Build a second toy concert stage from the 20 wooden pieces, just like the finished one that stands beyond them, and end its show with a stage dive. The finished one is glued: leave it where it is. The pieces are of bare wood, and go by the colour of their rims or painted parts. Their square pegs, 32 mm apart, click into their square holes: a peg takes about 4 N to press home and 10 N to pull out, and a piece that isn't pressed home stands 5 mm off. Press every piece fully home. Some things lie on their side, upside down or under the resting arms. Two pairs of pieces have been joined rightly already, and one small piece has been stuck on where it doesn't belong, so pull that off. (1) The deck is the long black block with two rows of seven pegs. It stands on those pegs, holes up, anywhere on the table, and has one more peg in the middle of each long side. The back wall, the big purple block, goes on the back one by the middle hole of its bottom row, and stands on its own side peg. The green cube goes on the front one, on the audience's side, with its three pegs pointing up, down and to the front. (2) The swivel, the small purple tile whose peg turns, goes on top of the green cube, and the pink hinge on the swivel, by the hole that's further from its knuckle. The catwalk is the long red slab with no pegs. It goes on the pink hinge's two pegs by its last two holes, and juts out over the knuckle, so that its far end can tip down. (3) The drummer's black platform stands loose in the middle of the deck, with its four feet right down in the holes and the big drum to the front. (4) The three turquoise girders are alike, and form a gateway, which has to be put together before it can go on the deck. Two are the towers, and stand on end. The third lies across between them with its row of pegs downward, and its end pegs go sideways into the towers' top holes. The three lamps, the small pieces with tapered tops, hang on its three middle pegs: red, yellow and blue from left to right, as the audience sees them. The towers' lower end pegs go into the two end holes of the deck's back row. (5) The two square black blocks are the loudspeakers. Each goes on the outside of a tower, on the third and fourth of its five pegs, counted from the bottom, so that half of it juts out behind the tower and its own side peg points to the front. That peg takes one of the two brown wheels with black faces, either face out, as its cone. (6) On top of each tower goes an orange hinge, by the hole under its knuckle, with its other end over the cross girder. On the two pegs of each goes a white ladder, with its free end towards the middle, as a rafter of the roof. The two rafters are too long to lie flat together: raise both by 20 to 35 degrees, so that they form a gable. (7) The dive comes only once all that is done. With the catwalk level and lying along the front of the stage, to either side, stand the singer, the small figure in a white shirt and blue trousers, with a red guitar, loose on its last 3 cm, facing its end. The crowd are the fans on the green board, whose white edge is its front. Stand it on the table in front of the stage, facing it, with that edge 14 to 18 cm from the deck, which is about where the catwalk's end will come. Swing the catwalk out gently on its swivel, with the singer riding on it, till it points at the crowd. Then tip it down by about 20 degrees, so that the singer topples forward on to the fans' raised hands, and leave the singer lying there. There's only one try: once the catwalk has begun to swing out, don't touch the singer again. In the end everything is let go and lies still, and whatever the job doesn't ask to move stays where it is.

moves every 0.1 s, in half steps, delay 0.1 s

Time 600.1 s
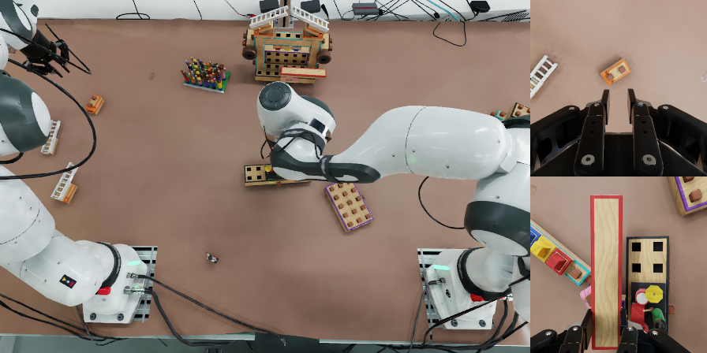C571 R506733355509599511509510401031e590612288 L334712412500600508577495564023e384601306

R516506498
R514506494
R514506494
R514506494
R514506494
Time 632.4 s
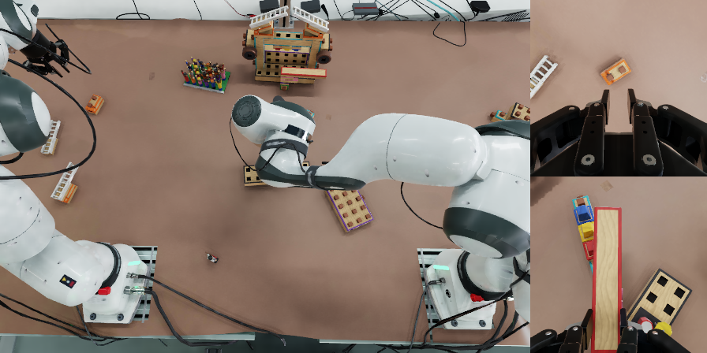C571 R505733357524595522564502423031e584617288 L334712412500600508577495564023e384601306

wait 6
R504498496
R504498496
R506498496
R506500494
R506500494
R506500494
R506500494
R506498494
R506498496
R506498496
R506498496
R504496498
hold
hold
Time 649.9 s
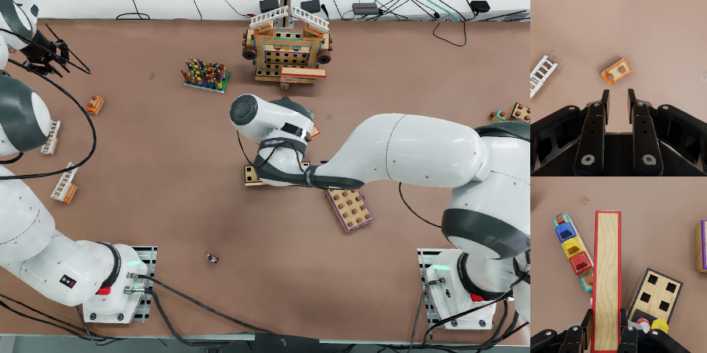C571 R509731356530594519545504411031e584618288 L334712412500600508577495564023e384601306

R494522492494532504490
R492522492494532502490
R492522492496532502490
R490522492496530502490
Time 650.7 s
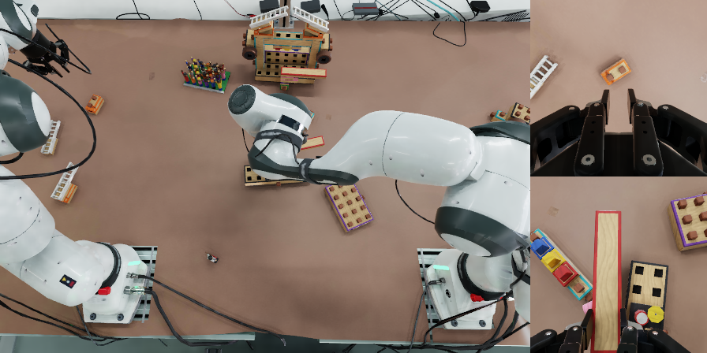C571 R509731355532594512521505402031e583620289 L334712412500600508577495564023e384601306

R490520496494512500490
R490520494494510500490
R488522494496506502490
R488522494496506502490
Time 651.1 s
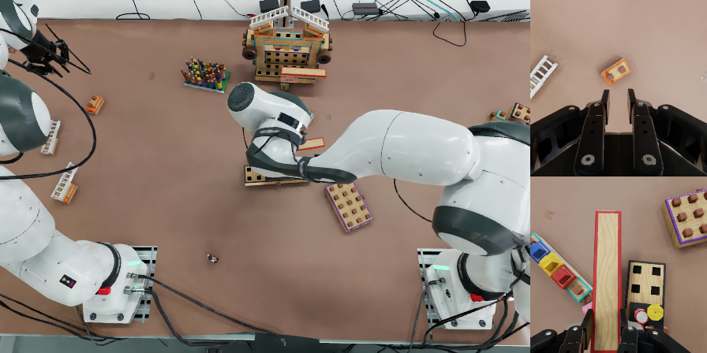C571 R509732355533594510517504402031e582621289 L334712412500600508577495564023e384601306

R492518498
R492512500
R494508500
R498508500
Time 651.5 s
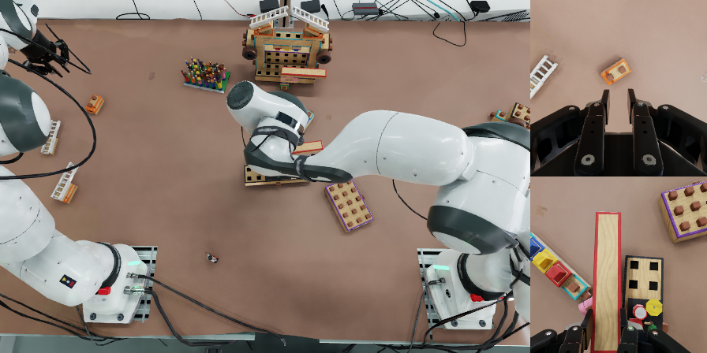C571 R508733355532594507515503401031e581622289 L334712412500600508577495564023e384601306

R500508500
R500508500
R500506500
R500506500
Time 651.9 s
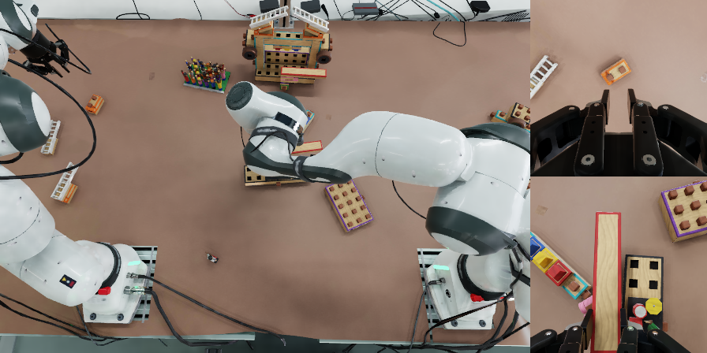C571 R508733354532594508515503401031e581622289 L334712412500600508577495564023e384601306

R500506500
R500506500
R500506500
R500506500
R500506500
R500500500
R500492500
R500486500500496500490
R500480502500492498490
R498480502500482496490
R498480504498472494490
R498480506500466492490
R500480508502462492490
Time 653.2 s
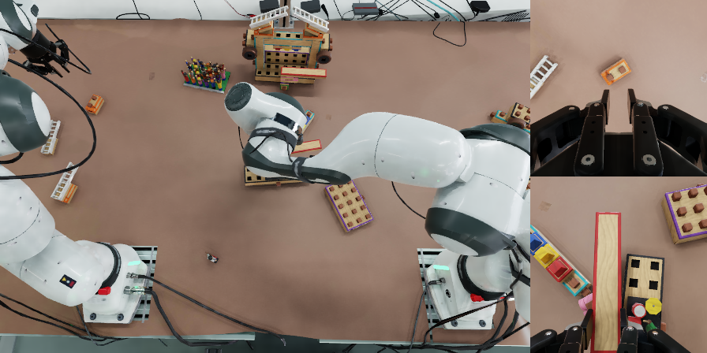C571 R507733354532594509523501403031e580623289 L334712412500600508577495564023e384601306

R500480512502460490490
R500480512504460490490
R498480514504460492490
R498480514504460492490
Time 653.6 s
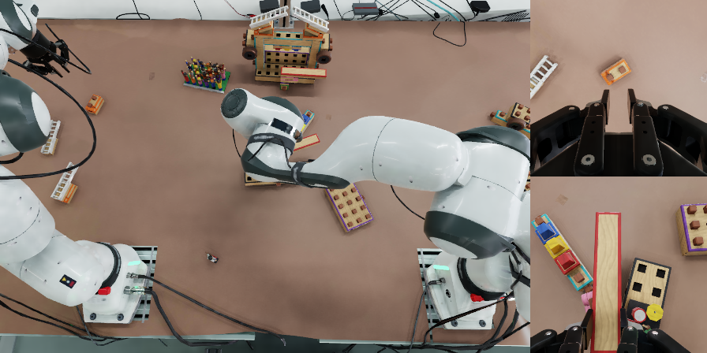C571 R507733354534593513536500407031e580623288 L334712412500600508577495564023e384601306

R498480512504460492490
R500480510502460492490
R500480508502464494490
R502480508502468494490
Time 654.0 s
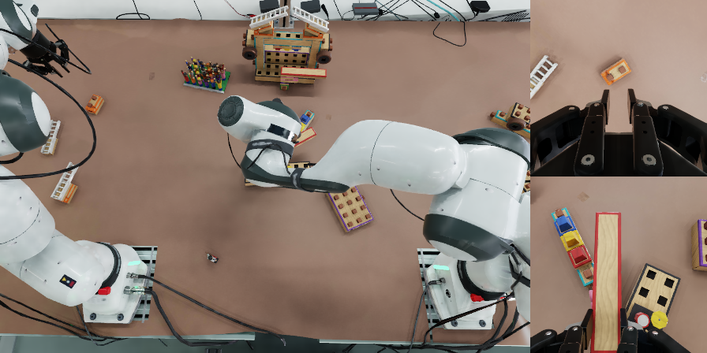C571 R505733356534592519553498415031e579623287 L334712412500600508577495564023e384601306

R504480508504472496490
R506480506504476496490
R506480506504482498490
R508482504504486498490
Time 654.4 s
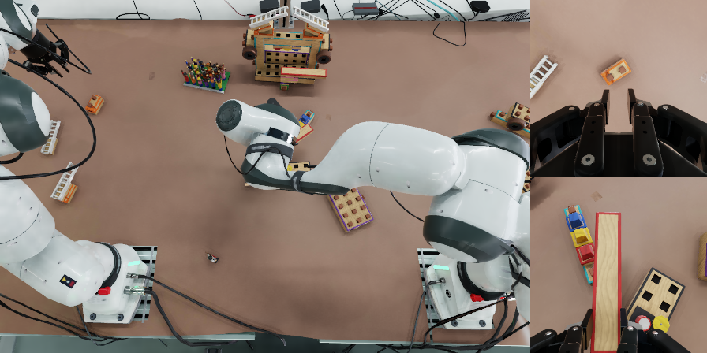C571 R505733356534591522559497419031e579623287 L334712412500600508577495564023e384601306

R508482506504488500490
R508480506504488500490
R508482504504490500490
R510482500502492500490
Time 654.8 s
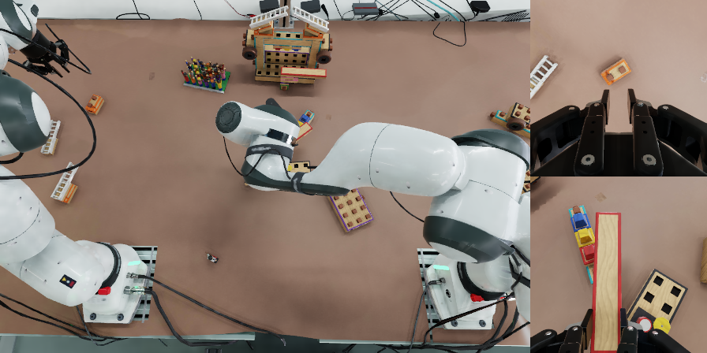C571 R504733357534591524561498421031e579623287 L334712412500600508577495564023e384601306

R512482498
R512484498
R510484498
R506488498
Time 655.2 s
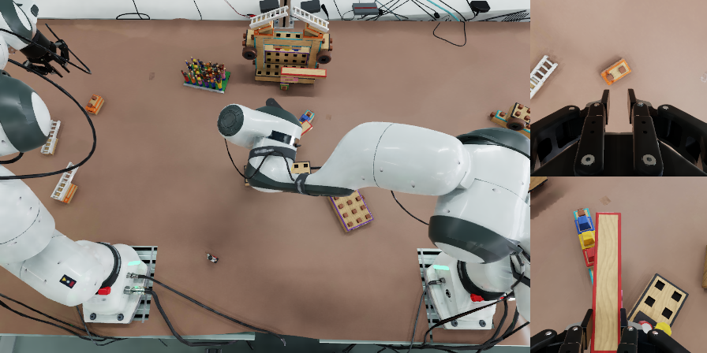C571 R505732357533591526564499423031e580622287 L334712412500600508577495564023e384601306

R500494498
hold
R498504498
R498504500
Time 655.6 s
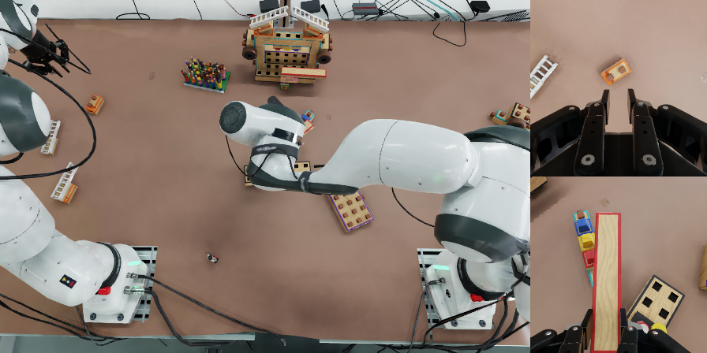C571 R506730357532591525564499423031e582620287 L334712412500600508577495564023e384601306

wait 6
R498502502
R496502502
R496502502
R496506502504500502490
R496508502508498502490
R496510502508498504490
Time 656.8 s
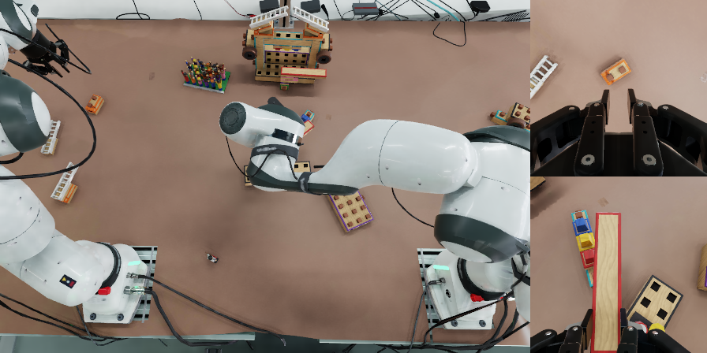C571 R506730357533591526564498423031e581620287 L334712412500600508577495564023e384601306

R496512500506500504490
R498512498
R500512498
R500510498
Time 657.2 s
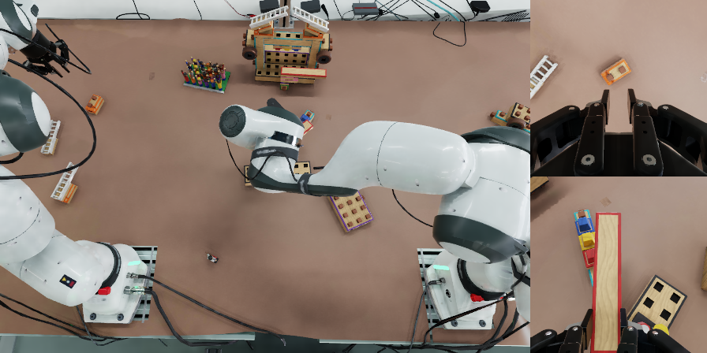C571 R506732357533591527564499423031e581621287 L334712412500600508577495564023e384601306

R500508498
R500506498
R500504498
R500504498
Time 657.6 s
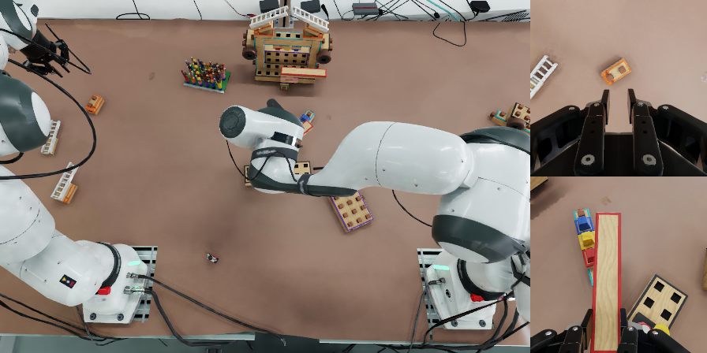C571 R506732357533591527564500423031e581621287 L334712412500600508577495564023e384601306

R502504498
R504500498
R504500498
R506500498
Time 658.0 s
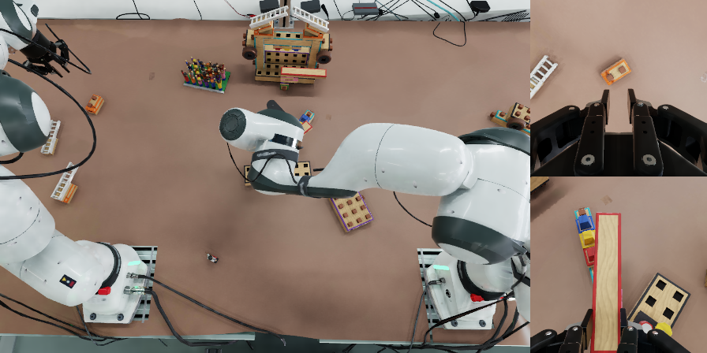C571 R505733357532591528564501423031e581621286 L334712412500600508577495564023e384601306

R506500498
R506500498
R506500498
hold
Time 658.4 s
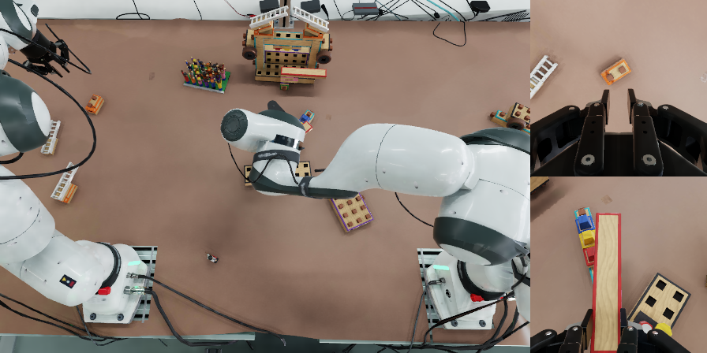C571 R506733357531591528564502423031e581620286 L334712412500600508577495564023e384601306

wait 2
R502500500
hold
R502500502
R504500500
R506500500
R506500502
R504500504
R506500502
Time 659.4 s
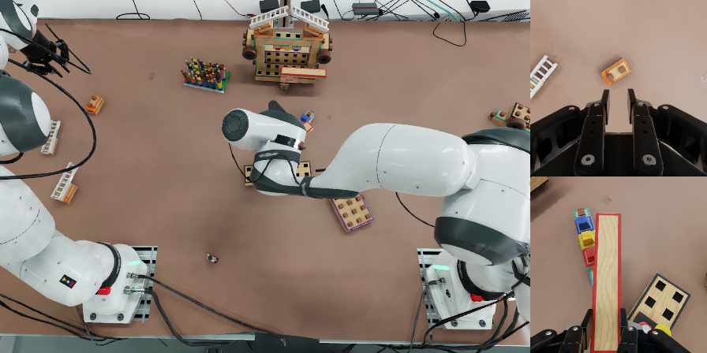C571 R506733357531591528564502423031e581620286 L334712412500600508577495564023e384601306

R506500502
R504500502
R502500504
R504500502
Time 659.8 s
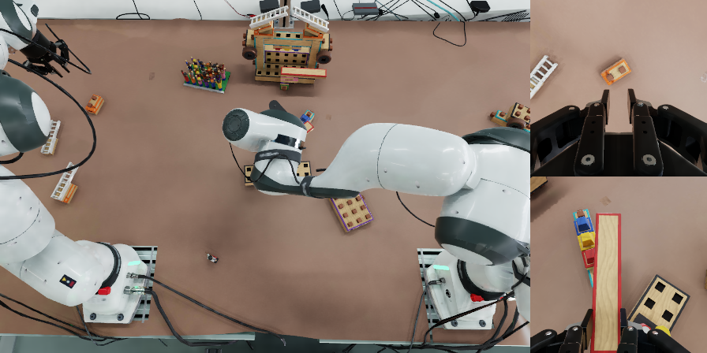C571 R506733357532591528564502423031e581620286 L334712412500600508577495564023e384601306

R504500502
R504502502
R502502504
R500502502
R498500502
R496498502
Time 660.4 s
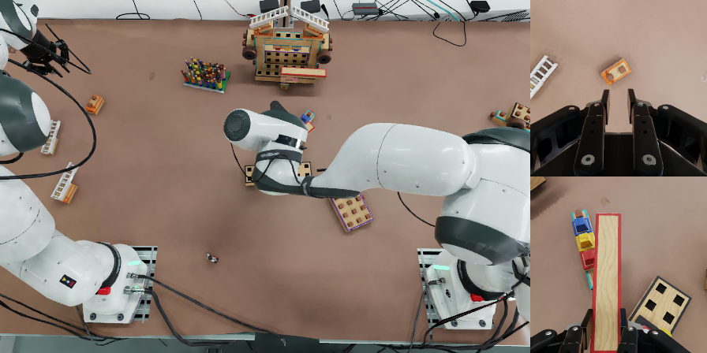C571 R507734357532591528564501423031e582620286 L334712412500600508577495564023e384601306

R496498502
R496496502
R494496502
R494496502
R494496502
R494496502
R494496502
R494496502
R494496502
R496496502
R496498502
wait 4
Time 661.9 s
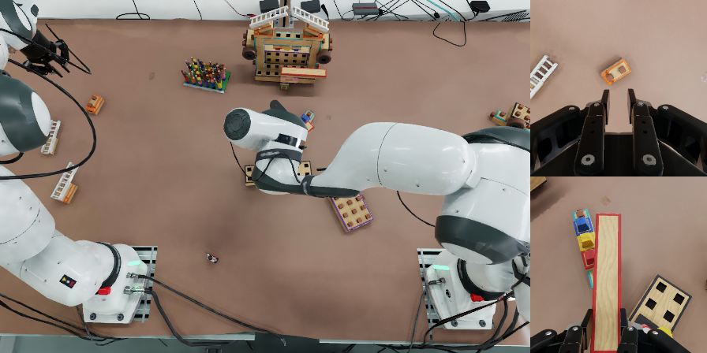C571 R507733357531591528564502423031e582620286 L334712412500600508577495564023e384601306

hold
R502504498498500500490
R504506496494500502490
R504506496492500504490
R506506496488500504490
R506510492488500504490
R508514490490500504490
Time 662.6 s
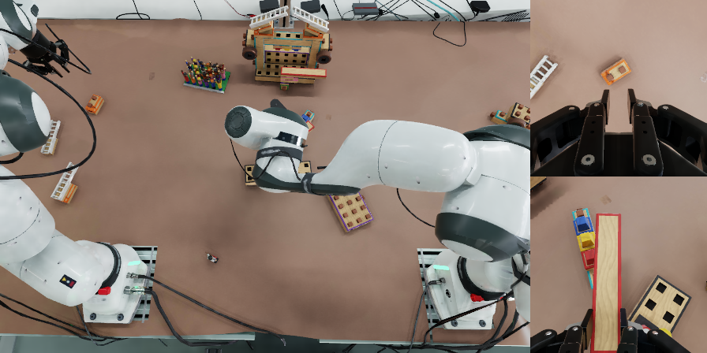C571 R507734358531591527564501423031e582620287 L334712412500600508577495564023e384601306

R510520486490502504490
R510526482492502504490
R512530480492502504490
R516534478492502502490
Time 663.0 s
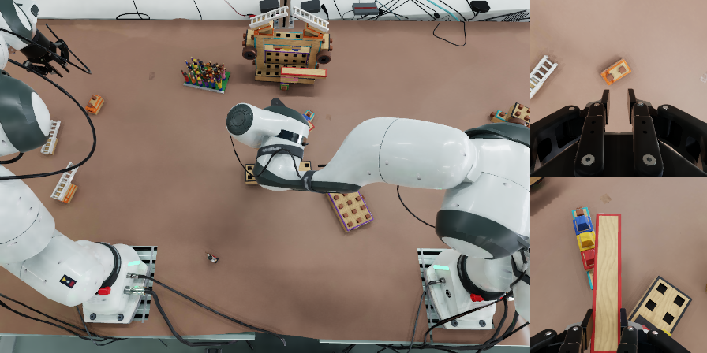C571 R507734358531592526565500424031e582620288 L334712412500600508577495564023e384601306

R516534478490502504490
R516532478486502506490
R516532478484504500490
R514530478484504494490
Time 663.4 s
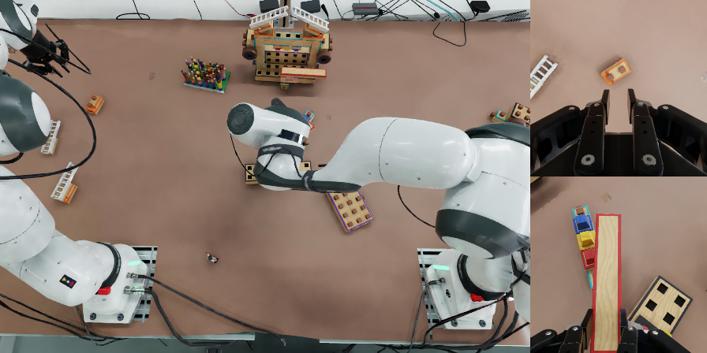C571 R508735358530592525565499424031e582620288 L334712412500600508577495564023e384601306

R514530478492504492490
R512530478500504490490
R508532480506504498490
R508530482510504504490
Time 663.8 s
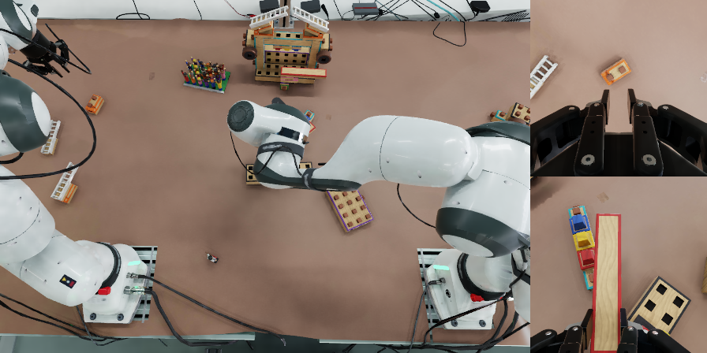C571 R508734357531592524565497424031e583620288 L334712412500600508577495564023e384601306

R508532482506504510490
R510532482500504514490
R510530484492504512490
R510530484484504508490
